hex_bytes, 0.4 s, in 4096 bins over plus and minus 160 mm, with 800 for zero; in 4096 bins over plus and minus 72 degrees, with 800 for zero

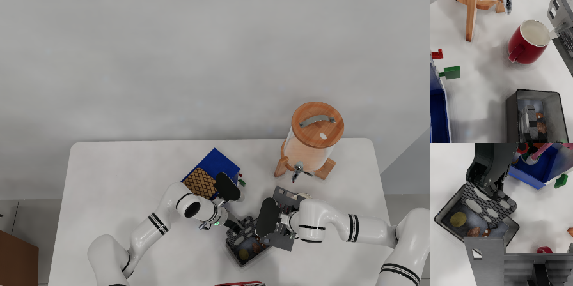R 213 1141 294, 4 96 27, 32 -27 91, 14. L 67 1196 296, 46 89 3, 54 -25 -80, 10. Camera 1328, -1 90 44, 100 1 0

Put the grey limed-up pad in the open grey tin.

800800800800800800FFF7FE7FF805800800800A11
